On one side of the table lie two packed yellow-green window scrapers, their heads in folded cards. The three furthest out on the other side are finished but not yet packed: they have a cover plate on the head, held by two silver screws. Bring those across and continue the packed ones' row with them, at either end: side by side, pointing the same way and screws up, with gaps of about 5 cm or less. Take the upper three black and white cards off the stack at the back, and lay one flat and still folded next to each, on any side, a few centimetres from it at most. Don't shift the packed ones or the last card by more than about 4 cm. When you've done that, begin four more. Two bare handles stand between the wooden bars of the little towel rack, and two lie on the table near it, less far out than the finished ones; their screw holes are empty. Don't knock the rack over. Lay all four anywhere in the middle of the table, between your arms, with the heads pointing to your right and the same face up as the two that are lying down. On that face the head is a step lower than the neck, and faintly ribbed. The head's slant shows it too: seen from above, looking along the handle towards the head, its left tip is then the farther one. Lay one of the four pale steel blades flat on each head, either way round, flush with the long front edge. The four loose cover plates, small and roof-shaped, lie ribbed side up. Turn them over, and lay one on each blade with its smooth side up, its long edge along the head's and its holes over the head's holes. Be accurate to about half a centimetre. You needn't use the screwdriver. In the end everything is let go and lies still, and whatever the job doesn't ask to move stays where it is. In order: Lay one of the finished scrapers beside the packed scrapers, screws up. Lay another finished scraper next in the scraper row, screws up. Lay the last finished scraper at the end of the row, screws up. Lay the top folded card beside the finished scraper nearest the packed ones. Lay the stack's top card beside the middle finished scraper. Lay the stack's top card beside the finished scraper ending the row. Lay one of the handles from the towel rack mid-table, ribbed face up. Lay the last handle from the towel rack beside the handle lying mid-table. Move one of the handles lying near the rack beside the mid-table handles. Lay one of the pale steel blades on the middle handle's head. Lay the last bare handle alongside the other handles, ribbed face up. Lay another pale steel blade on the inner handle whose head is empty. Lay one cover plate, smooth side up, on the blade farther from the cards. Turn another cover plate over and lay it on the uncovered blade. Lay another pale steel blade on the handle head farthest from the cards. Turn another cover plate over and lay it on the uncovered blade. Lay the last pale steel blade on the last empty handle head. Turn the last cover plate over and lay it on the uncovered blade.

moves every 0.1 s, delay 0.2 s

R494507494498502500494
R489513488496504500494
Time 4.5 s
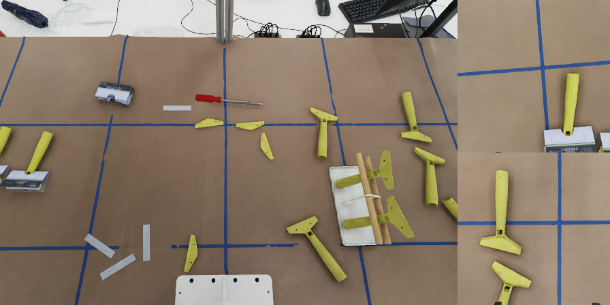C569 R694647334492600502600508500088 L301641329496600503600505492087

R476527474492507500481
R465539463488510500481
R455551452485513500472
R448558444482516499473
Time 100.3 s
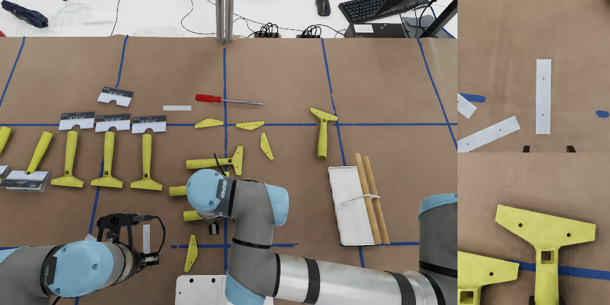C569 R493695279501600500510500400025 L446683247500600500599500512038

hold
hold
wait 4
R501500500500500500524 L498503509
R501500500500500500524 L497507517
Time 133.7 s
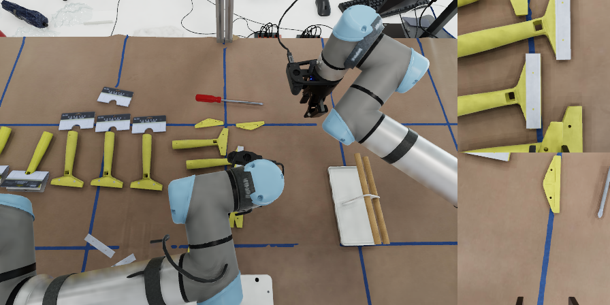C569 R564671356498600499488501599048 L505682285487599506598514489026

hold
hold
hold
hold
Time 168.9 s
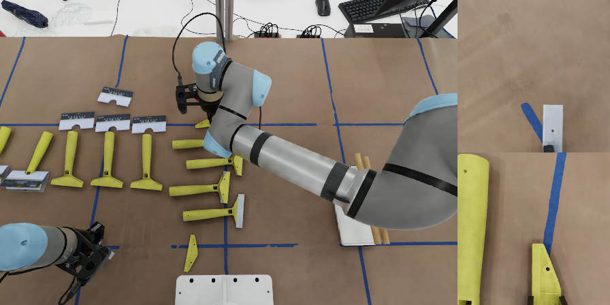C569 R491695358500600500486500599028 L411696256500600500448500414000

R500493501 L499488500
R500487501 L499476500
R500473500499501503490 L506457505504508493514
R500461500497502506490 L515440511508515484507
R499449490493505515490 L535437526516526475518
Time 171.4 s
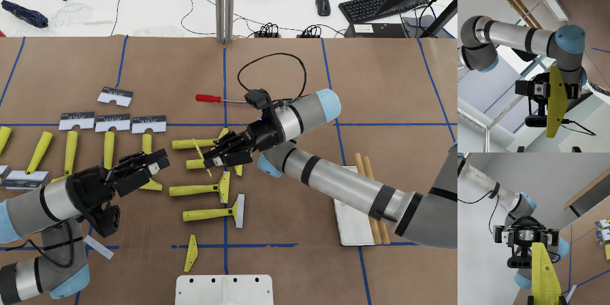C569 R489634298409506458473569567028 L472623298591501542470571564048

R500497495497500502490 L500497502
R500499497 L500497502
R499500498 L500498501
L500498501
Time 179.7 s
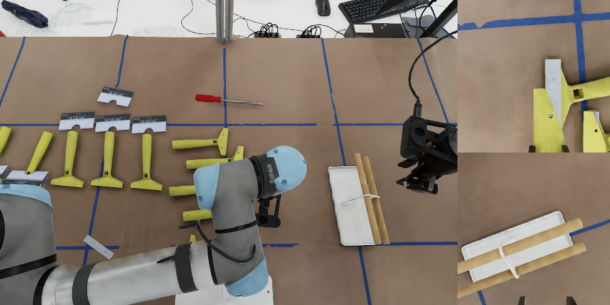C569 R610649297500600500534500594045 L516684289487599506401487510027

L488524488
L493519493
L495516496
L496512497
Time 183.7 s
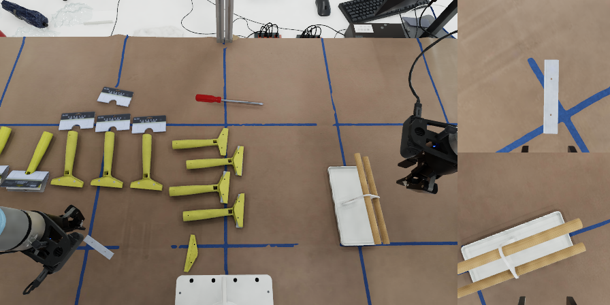C569 R610649297500600500534500594045 L400682263500600500448500414040

L497502499
L497502499
L497502499
L497501499
L497501499
L497501499
L498501499
L498501499
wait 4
L507504494
L514508489
L526516481500501500489
L536523475500501500489
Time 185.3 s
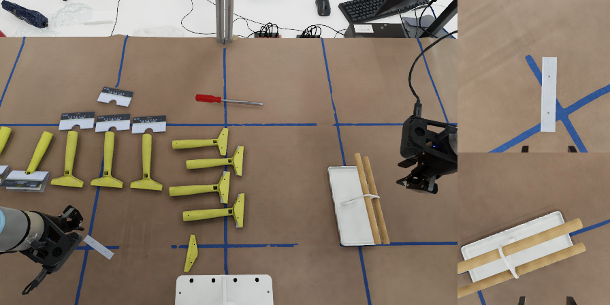C569 R610649297500600500534500594045 L400683262500600500449499414040

L533529477500501500489
L527532481
L518529488
L511525493
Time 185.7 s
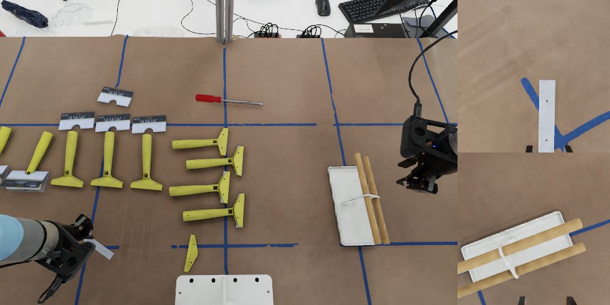C569 R610649297500600500534500594045 L407689257500600499448499414029

L507519496
L505515498
L504510499
L503506500
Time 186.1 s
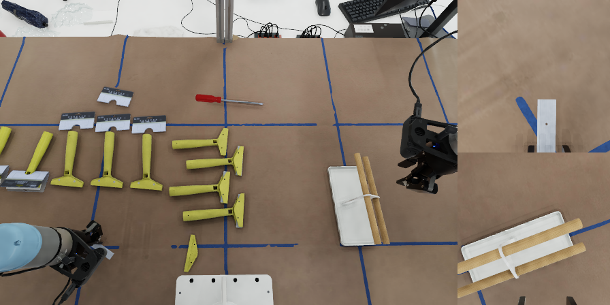C569 R610649297500600500534500594045 L409695255499600499448499414029

L502503500
L502501500
hold
hold
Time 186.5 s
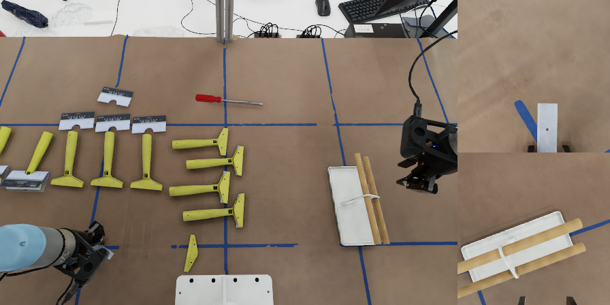C569 R610649297500600500534500594045 L410696255500600499448499414029

L501499500501500500470
L501499500500500500470
L501499500500500500470
hold
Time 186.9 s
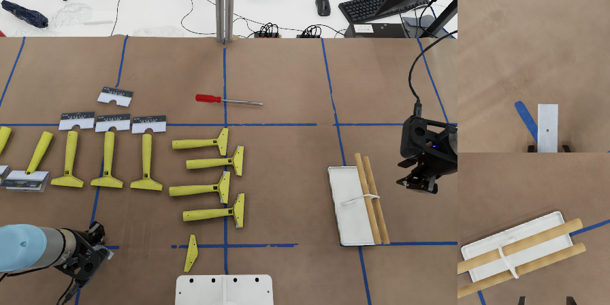C569 R610649297500600500534500594045 L410696255500600500448500414029

L500500500500500500481
L500500500500500500481
L500488500500500500481
L500475500
L506455506500505500490
L511439512500509501490
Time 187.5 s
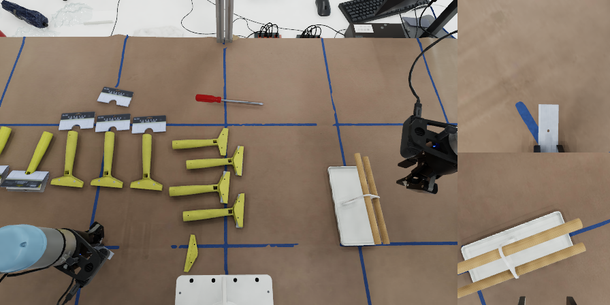C569 R610649297500600500534500594045 L410696255500600500448500414018

L531443532501515502490
L548451549501519503490
L565465564501522503490
L576477574501524503490
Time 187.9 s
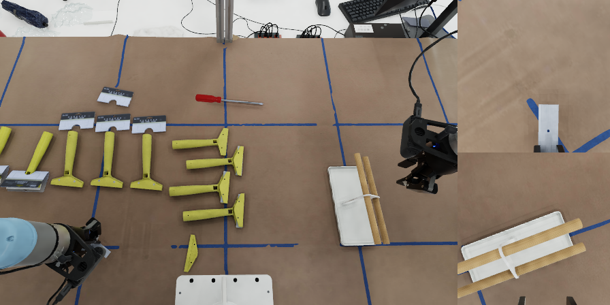C569 R610649297500600500534500594045 L415683259499600500441499419018

L581485580501525503490
L584491584501526503490
L585494585500526503490
L586495586500526504490
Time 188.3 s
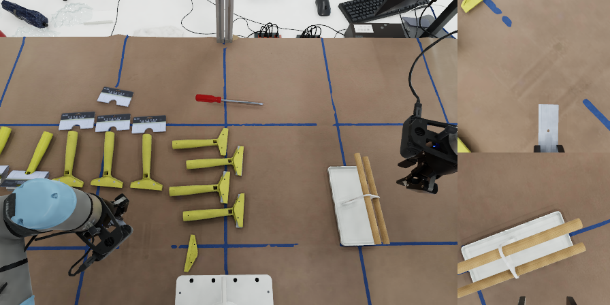C569 R610649297500600500534500594045 L433678277497600502426498433018

L587496586500526504490
L587496586500526504490
L587497586500526504490
L587497586500526504490
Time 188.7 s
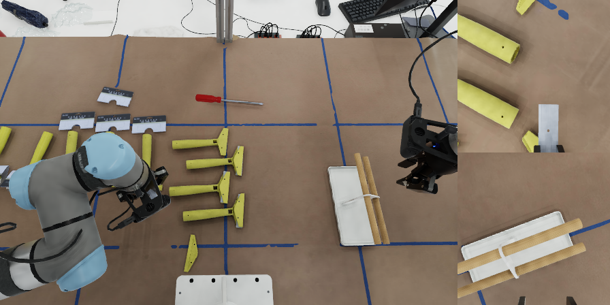C569 R610649297500600500534500594045 L454678297494600503413496450018

L586497586499526504490
L586497586499526504490
L586498586499526504490
L586499586499526504490
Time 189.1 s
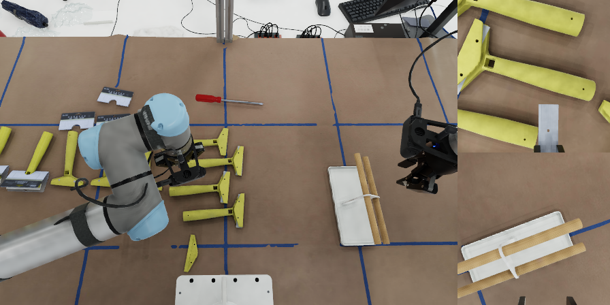C569 R610649297500600500534500594045 L472678315492600504406493468018

L585502584499526504490
L583505582499525504490
L570506570499522504490
L558507558499518503490
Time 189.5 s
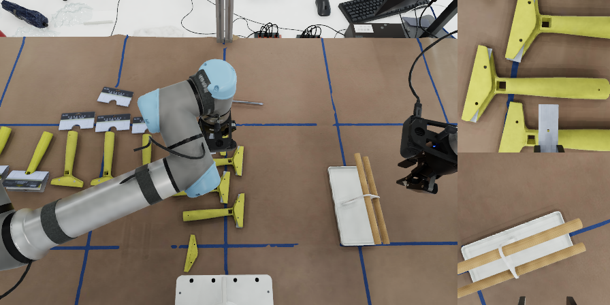C569 R610649297500600500534500594045 L495679338489599505401489492018

L539504540499512502490
L524502526499508501490
L512500515500504501490
L506499508
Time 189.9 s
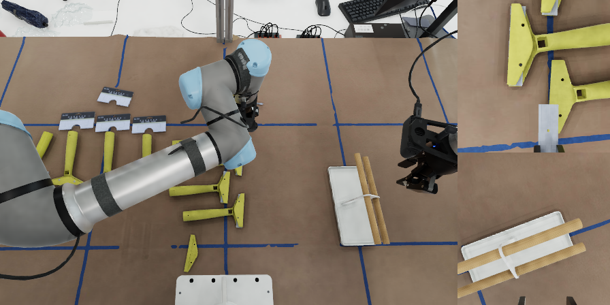C569 R610649297500600500534500594045 L508681351487599506401487506018

L502498505
L501498503
L500498503
L500498502
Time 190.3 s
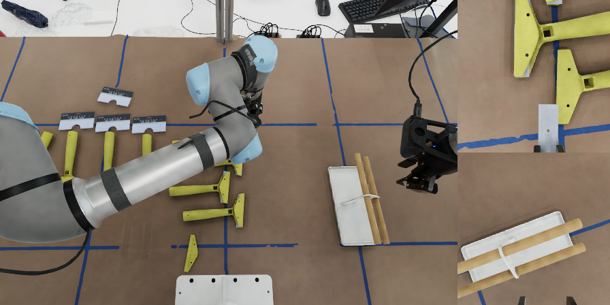C569 R610649297500600500534500594045 L510681352487599506401486508018

L500498502
L500498502
L500498502
L500498502
L500498502
L500498502
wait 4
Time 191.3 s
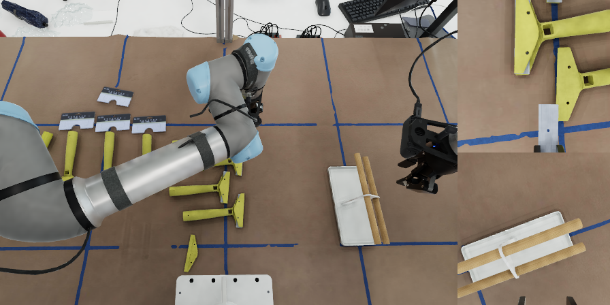C569 R610649297500600500534500594045 L510681353487599506401486508018

hold
R496499501499501502500 L494505491
R491499501498502504500 L490509482
R483497503497504508500 L481517467500501500490
R476495505495506511500 L474525452
R467493507493509515500 L473529452499502500490
R460491508490511518500 L474530455
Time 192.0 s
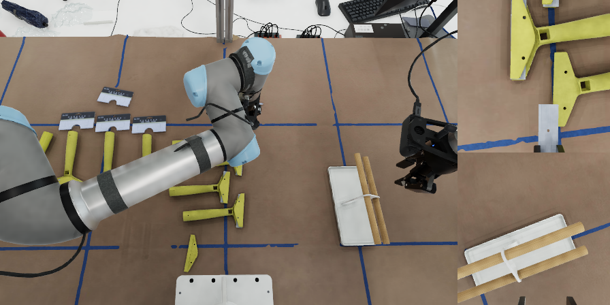C569 R608649297496600498536504593045 L507682349487599506401486508018

R452489509488512521500 L481528468
R446488510486514524500 L486526479
R442486510484514525500 L492521487
R441486510483514526500 L495517493
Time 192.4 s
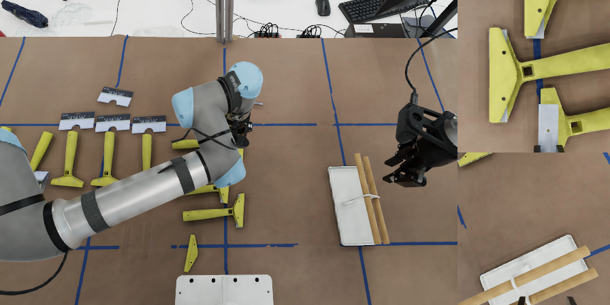C569 R598647298480598490543518589045 L501689340487599506401486509018

R440485510481514526500 L497512495
R440485510480514525500 L498509497
R440484510479513525500 L498507497
R441484510479513524500 L499505497
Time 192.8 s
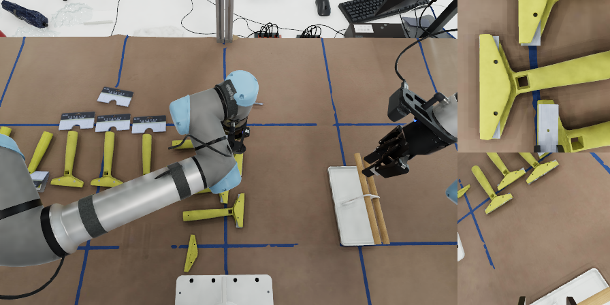C569 R583644301458589480547540579045 L501692339487599506401487509018

R441484509478512524500 L499504497500501500514
R442485509477511524500 L499504497500501500508
R442485508476510524504 L499504497500501500508
R442486507475509524500 L500503497500500500508
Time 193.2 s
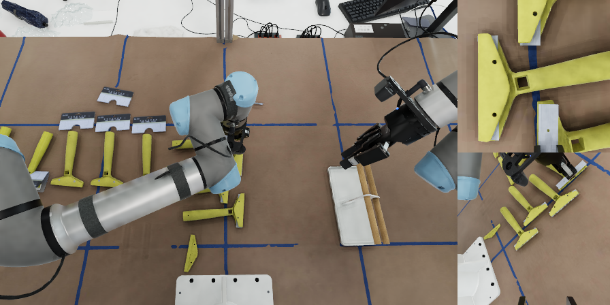C569 R569640303440576473545559567045 L500692339487599506401487509018

R440485507474508524500 L500492497500500500505
R437485508472508525500 L500480497
R434484508470507526500 L497466489
R432483509469507527500 L494455481499501499500
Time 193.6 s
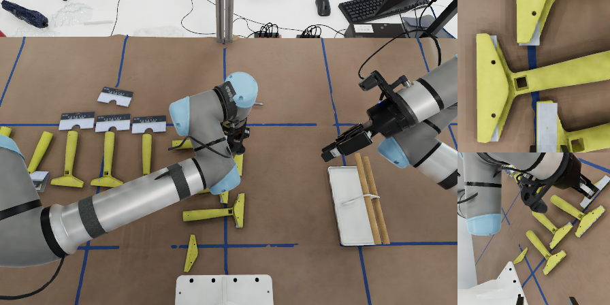C569 R556637305425557466537578550048 L501692338487599506401487510026

R431482509467505527500 L486458458498501498509
R432481509467504527500 L480466436498501496510
R436482506469502525500 L475477416497501496515
R441483503471501523500 L472487401497502495515
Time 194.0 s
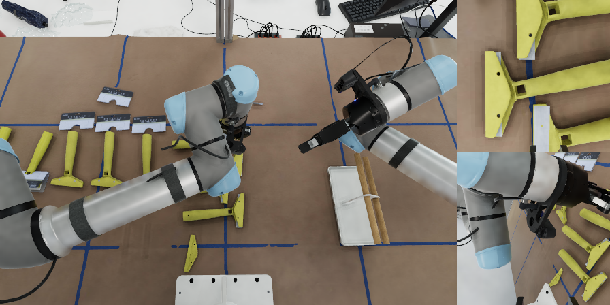C569 R542634308415536462524592531048 L499683334488599506401487510025

R450487498477501518500 L469492394497502495515
R456491494482500514500 L468496391497502495512
R466494492489500509500 L467499389497502495509
R473496491493500506500 L467502388497502495507
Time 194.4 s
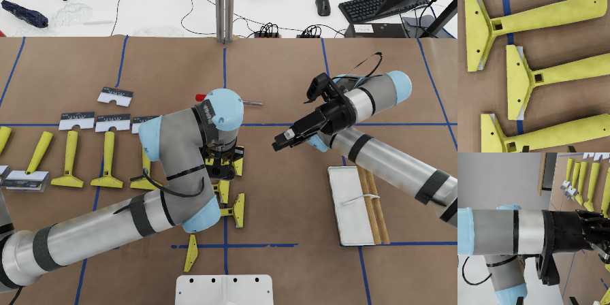C569 R526630309410507458505600506048 L493678310492600504401492512040

R481498493497500503500 L468507391497502495500
R488499495 L469511395497501495500
R493499497 L474513411498501496500
R496500499 L479514426498501496500
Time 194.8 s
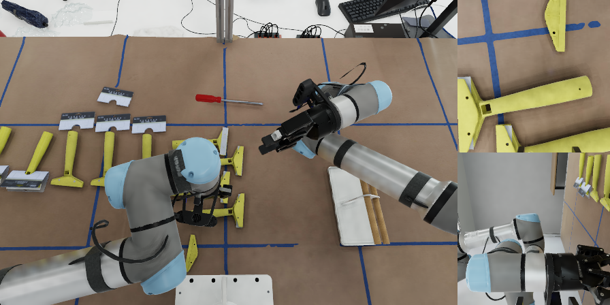C569 R520630307409500458500600500048 L485679283496600501401496513048

R498499500 L486511449499501497500
L491507468
L495504482
L498502490
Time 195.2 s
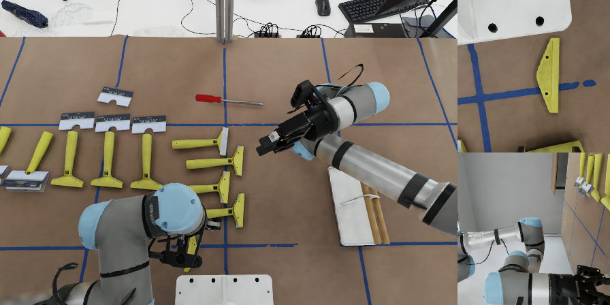C569 R520630306409500458500600500048 L481682268499600500401499514048

L499501494
L499501496
L500500497
L500500497
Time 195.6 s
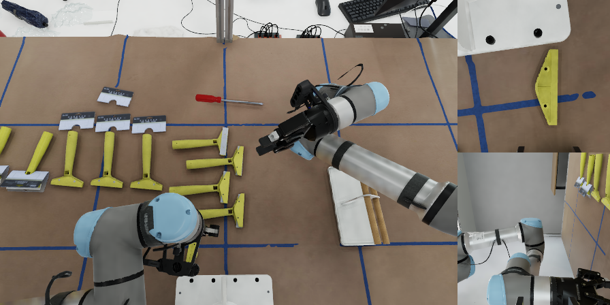C569 R519630306409500458500600500048 L480683266500600500401500514048

L500500498
L500500498
L500500498
L500500498
L500500498
L500500498
L500500498
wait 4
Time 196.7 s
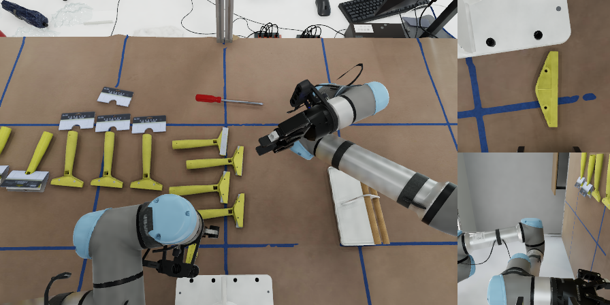C569 R519630306409500458500600500048 L480683265500600500401500515048

hold
L498504490500500500495
L496507479500500500495
L493513460500500500489
L491519444500500500489
L491525446500500500492
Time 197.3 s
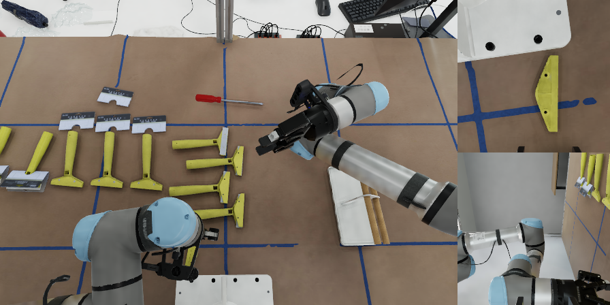C569 R519630306409500458500600500048 L480684262500600500401500515044

L492531452500500500494
L495530467
L496528480
L497523490
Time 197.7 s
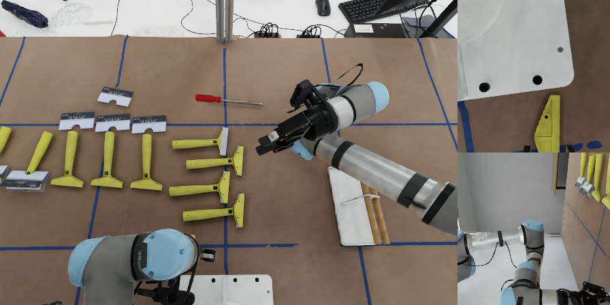C569 R519630306409500458500600500048 L478690249500600500401500515037

L498518495
L499513498
L499508499
L499505500
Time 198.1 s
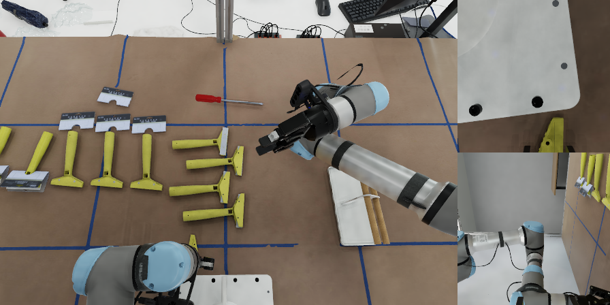C569 R519630306409500458500600500048 L478694247500600500401500515037

L499503500
L499502500
hold
L500501500500500501463
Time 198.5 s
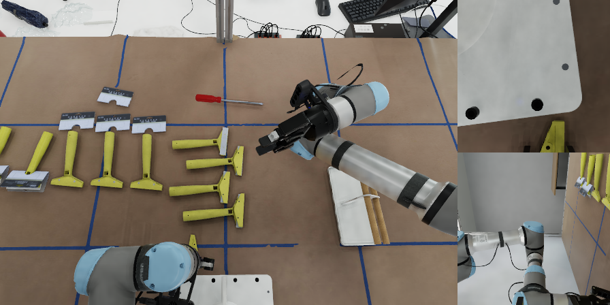C569 R519630306409500458500600500048 L477696247500600500401500515037

L500501501500500501463
L500501501500500500463
hold
L501500501500500500473
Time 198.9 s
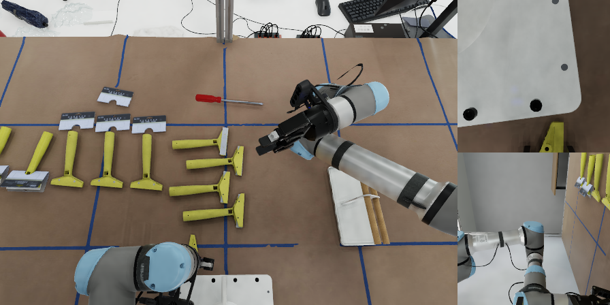C569 R519630306409500458500600500048 L477696247500600500401500515027

L501500501500500500473
L500500501500500500473
L500487501
L500475501
L504456508504497491490
L508439517508493482490
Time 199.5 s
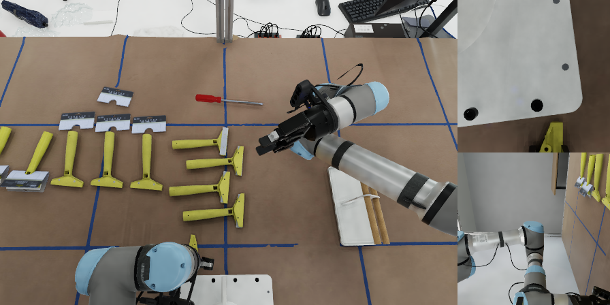C569 R519630306409500458500600500048 L477695246500600500401500515027

L518436541512488468490
L528437562515484458490
L534433577516481449490
L537427585516480444490
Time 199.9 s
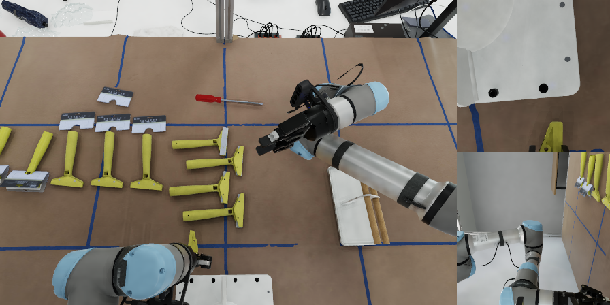C569 R519630306409500458500600500048 L480683252517598507402516509027

L536420587514480440490
L534416587513481438490
L533412586510483436490
L532411585509485435490
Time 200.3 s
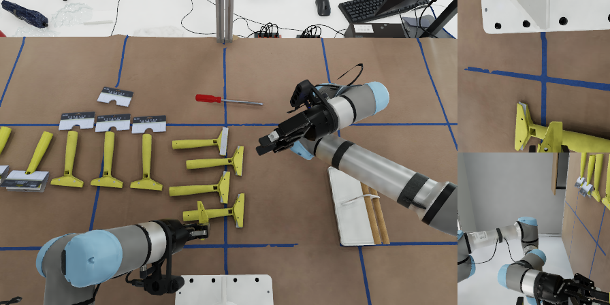C569 R519630306409500458500600500048 L489668270552582523415553499027

L530412583507489436490
L529413581506491437490
L524425569505494446490
L519436557504497454490
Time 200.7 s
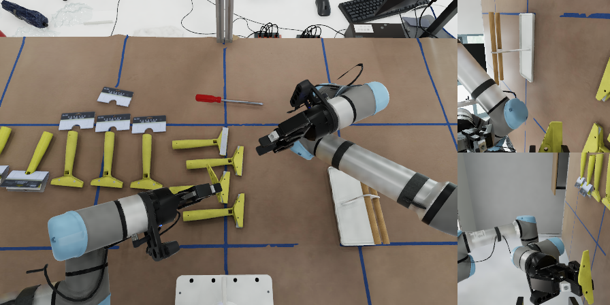C569 R519630306409500458500600500048 L498648290582543538455589496027

L512456539503498469490
L507471525502499480490
L503484514501500489490
L502491508501500495490
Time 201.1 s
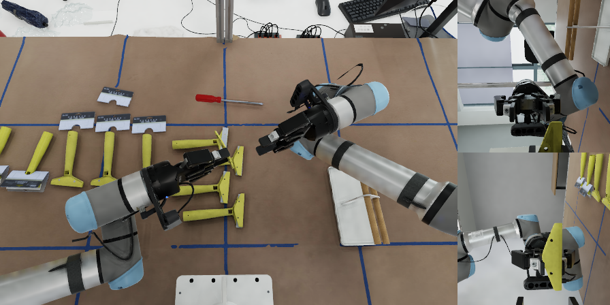C569 R519630306409500458500600500048 L503632305590505542495600499027

L501495505
L501497503
L500497502
L500498502
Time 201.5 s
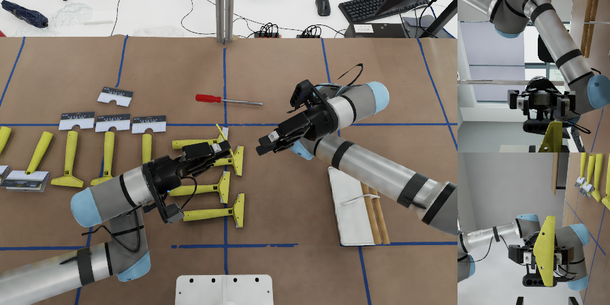C569 R519630306409500458500600500048 L503630306591501542499600500027

L500498501
L500498501
L500498501
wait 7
R491500507
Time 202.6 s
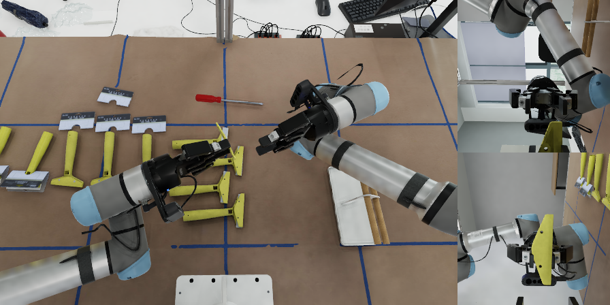C569 R519630306409500458500600500048 L503629307591500542500600500027

R483500514
R468499526
R455499536499500499500
R450499530
R449499521
R458499509
